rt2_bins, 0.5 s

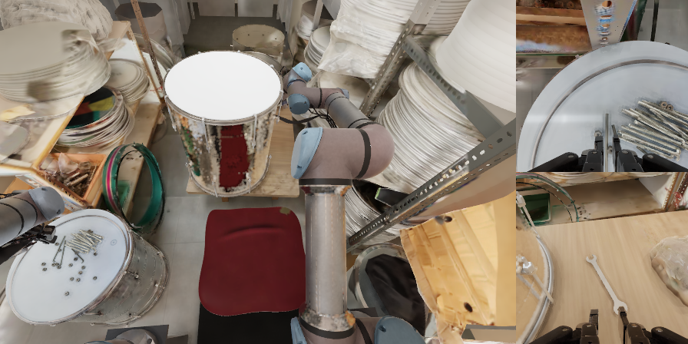R 887 -66 82, 16 59 -79, 96 -26 -1, 24. L 331 623 56, -1 -1 -100, -2 -100 1, 12. Camera 68 -1 771, 57 -7 -82, -7 -100 4

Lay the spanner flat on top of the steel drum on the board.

0 137 159 103 129 128 146 186 133 128 111 128 128 128 222
